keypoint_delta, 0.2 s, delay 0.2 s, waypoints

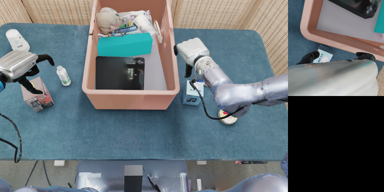R 178 625 468, -9 99 11, -34 -13 93, 86, tips -2 81 134, -9 152 142, -21 77 98, -34 85 78, -49 82 69. L -278 590 371, 41 91 9, 26 -21 94, 89, tips -11 74 138, -1 150 141, 12 81 93, 28 85 80, 45 83 72. Camera 845, 5 88 47, 100 -6 0

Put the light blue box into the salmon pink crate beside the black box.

R526519496495498478522506508t500499501i500501500 L466499479492501512518495491t500500500i500500500
